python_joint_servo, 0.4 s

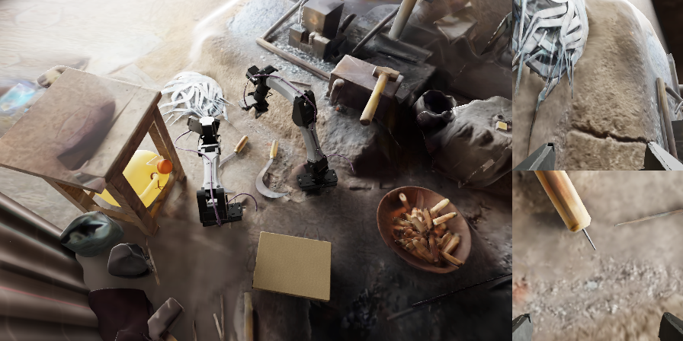R joints 31 120 120 -81 -15 -80, 393 -65 185, 4 30 -95, 98 17 10, 64. L joints -4 54 42 -7 -2 -68, 335 173 278, 92 -20 -32, 21 -44 87, 45. Camera -560 301 1280, 49 -19 -85, -37 -93 0
right.servo_j([0.533, 2.101, 2.089, -1.412, -0.268, -1.399])
right.gripper.move(0.064)
left.servo_j([-0.062, 0.938, 0.736, -0.129, -0.034, -1.184])
left.gripper.move(0.045)

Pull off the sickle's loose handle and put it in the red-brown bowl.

right.servo_j([0.599, 2.241, 2.176, -1.480, -0.318, -1.594])
right.gripper.move(0.063)
left.servo_j([-0.095, 0.885, 0.650, 0.076, -0.058, -1.369])
